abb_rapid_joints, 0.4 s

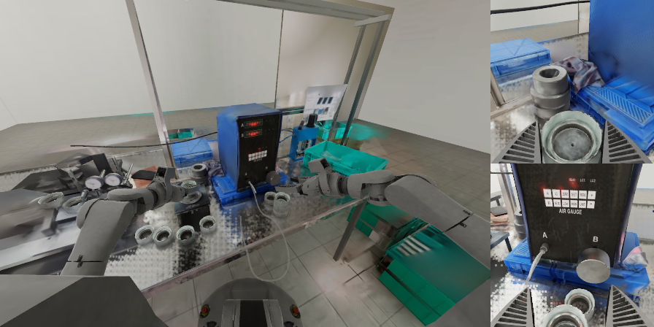R joints -82 -54 -7 -117 47 -40 17, 355 -150 169, 67 56 -48, 64 -77 0, 94. L joints 91 16 -12 -125 -8 57 -20, 378 283 143, 86 -18 -47, -21 -98 -2, 77. Base. Camera -233 27 612, 87 0 -50, 0 -100 0
T_ROB_R: MoveAbsJ [-82.3,-54.3,-7.3,-117.2,47.4,-39.7,17.3], vmax, fine, tool0;
T_ROB_R: g_MoveTo 94.1;
T_ROB_L: MoveAbsJ [90.8,16.3,-11.6,-125.1,-7.9,56.9,-20.3], vmax, fine, tool0;
T_ROB_L: g_MoveTo 76.7;
Set_base [0.0,0.0,0.0];

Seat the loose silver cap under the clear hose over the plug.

T_ROB_R: g_MoveTo 95.0;
T_ROB_L: MoveAbsJ [91.4,15.7,-11.8,-123.4,-7.9,54.5,-20.3], vmax, fine, tool0;
T_ROB_L: g_MoveTo 55.0;
Set_base [-0.3,0.2,0.0];
